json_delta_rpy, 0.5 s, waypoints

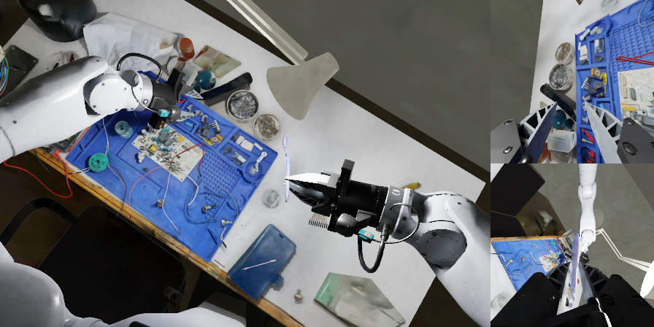R 310 -44 297, 1 98 -21, 58 17 80, 11. L 464 223 86, 37 -53 -76, -82 21 -54, 44. Camera 155 -15 965, 24 8 -97, 33 -94 0

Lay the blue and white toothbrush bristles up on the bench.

{"right": {"position": {"x": 0.0, "y": 0.1, "z": 0.1}, "grip": 0.00}, "left": {"position": {"x": -36.8, "y": 218.7, "z": 3.2}, "rotation": {"roll": 26.6, "pitch": 14.4, "yaw": 36.7}, "grip": 0.55}}
